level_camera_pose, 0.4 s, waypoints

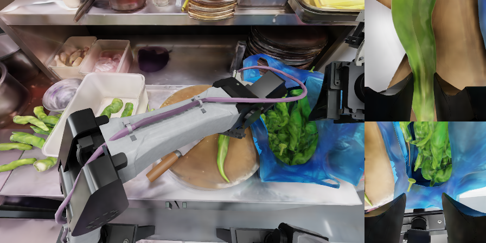R 302 287 192, 6 87 48, 99 0 -13, 50. L 131 448 248, 15 86 49, 96 0 -30, 25. Camera 564, -2 84 53, 100 2 0
R576572298506587548599500487050 L533612312515586549596500470025

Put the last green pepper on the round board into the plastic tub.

L526596312514586548596501470000
